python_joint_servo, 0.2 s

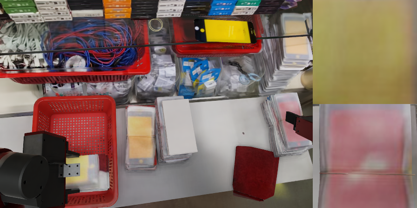R joints 142 -70 23 91 27 -82 -118, 502 -315 128, 52 0 -85, 0 -100 0, 78. L joints -114 -104 94 -98 -10 120 77, 418 324 113, -1 -34 -94, -100 3 0, 74. Camera 367 208 781, 29 -15 -94, -12 -99 12
right.servo_j([2.486, -1.229, 0.394, 1.590, 0.475, -1.434, -2.059])
right.gripper.move(0.078)
left.servo_j([-1.981, -1.818, 1.640, -1.716, -0.170, 2.101, 1.352])
left.gripper.move(0.074)

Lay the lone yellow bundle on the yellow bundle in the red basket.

left.servo_j([-1.960, -1.811, 1.642, -1.695, -0.170, 2.062, 1.365])
left.gripper.move(0.033)
